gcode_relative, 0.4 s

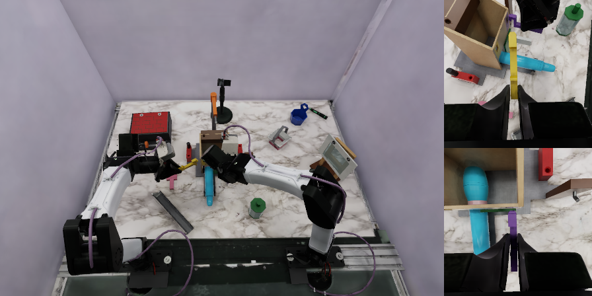R 306 2 110, 68 -1 -73, 1 -100 2, 10. L 276 181 175, 27 -88 -39, -96 -29 1, 9. Camera -158 45 954, 56 -2 -83, -2 -100 2

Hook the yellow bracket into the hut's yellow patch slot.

T1 G91 G1 X-0.3 Y0.1 Z-0.2 A0.0 B0.0 C0.0 S0.0
T2 G91 G1 X0.0 Y0.0 Z-0.3 A0.0 B0.0 C0.0 S0.0
